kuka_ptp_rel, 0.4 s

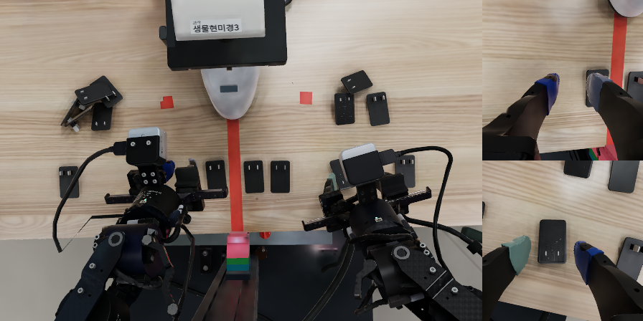R joints -20 46 -42 100 37 -29 -10, 165 -163 43, 53 10 -84, 25 -97 5, 40. L joints 20 -15 27 101 -23 27 33, 186 79 52, 50 -16 -85, 2 -98 19, 26. Camera 154 -29 714, 6 3 -100, -2 -100 -3

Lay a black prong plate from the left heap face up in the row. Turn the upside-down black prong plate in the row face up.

R: PTP_REL {A1 -9.36, A2 -10.80, A3 3.15, A4 -29.06, A5 -2.57, A6 14.27, A7 54.76}
R: GRIP(40.5)
L: PTP_REL {A1 6.31, A2 -4.80, A3 -11.60, A4 -11.78, A5 -1.41, A6 -12.23, A7 -31.58}
L: GRIP(42.8)
